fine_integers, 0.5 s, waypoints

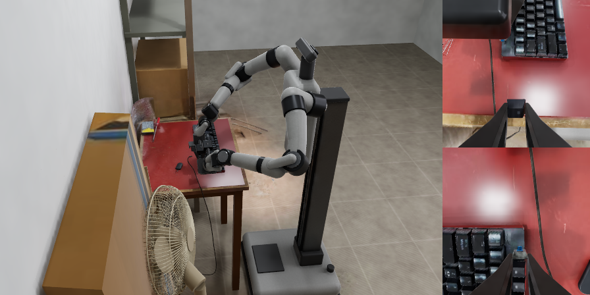R 440 -51 66, 0 26 -97, 100 3 0, 14. L 412 70 108, 3 -69 -73, -100 -4 0, 16. Camera 509 1584 1260, -8 -82 -56, -99 10 0
44004,-5118,6556,-20541,-21075,-2726,1394,41249,7003,10792,18214,-17433,7288,1640

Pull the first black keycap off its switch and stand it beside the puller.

43587,-4979,5257,-20539,-21148,-2575,0,41270,7000,10790,18213,-17433,7299,0
